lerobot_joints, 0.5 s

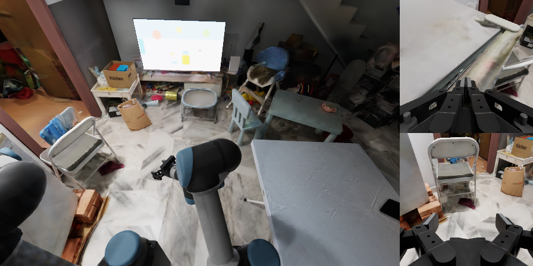R joints -154 -46 124 -226 -61 -17, 437 247 782, 44 76 -47, 87 -50 0, 85. L joints -113 -68 92 -162 -102 11, 225 984 1033, 48 58 -66, 77 -64 0, 1. Camera -115 -9 1678, 69 2 -72, 5 -100 3
{"right_j1.pos": -154.0, "right_j2.pos": -45.8, "right_j3.pos": 124.2, "right_j4.pos": -225.6, "right_j5.pos": -60.5, "right_j6.pos": -17.5, "right_grip.pos": 100, "left_j1.pos": -113.4, "left_j2.pos": -67.8, "left_j3.pos": 92.1, "left_j4.pos": -161.6, "left_j5.pos": -102.3, "left_j6.pos": 11.0, "left_grip.pos": 1}

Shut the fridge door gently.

{"right_j1.pos": -154.0, "right_j2.pos": -45.8, "right_j3.pos": 124.2, "right_j4.pos": -225.6, "right_j5.pos": -60.5, "right_j6.pos": -17.5, "right_grip.pos": 100, "left_j1.pos": -112.8, "left_j2.pos": -66.9, "left_j3.pos": 89.1, "left_j4.pos": -158.9, "left_j5.pos": -102.5, "left_j6.pos": 11.7, "left_grip.pos": 48}
